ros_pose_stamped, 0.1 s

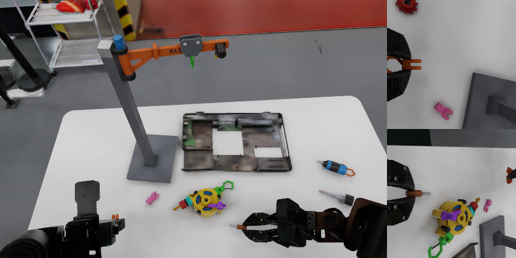R 344 -110 49, 17 71 -68, 98 -22 2, 11. L 359 273 56, 42 5 -90, 11 -99 -1, 17. Camera 144 -2 845, 56 5 -82, 1 -100 -5
right_pose: {position: {x: 0.3441, y: -0.1105, z: 0.0488}, orientation: {x: -0.713, y: -0.575, z: -0.318, w: 0.244}}
right_gripper: {position: 0.0113}
left_pose: {position: {x: 0.3586, y: 0.2728, z: 0.0564}, orientation: {x: -0.974, y: -0.051, z: -0.218, w: 0.014}}
left_gripper: {position: 0.0170}

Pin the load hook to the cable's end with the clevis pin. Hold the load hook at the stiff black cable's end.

right_pose: {position: {x: 0.3367, y: -0.0747, z: 0.0534}, orientation: {x: -0.754, y: -0.517, z: -0.342, w: 0.220}}
right_gripper: {position: 0.0000}
left_pose: {position: {x: 0.3672, y: 0.2494, z: 0.0627}, orientation: {x: -0.977, y: 0.029, z: -0.210, w: -0.004}}
left_gripper: {position: 0.0000}
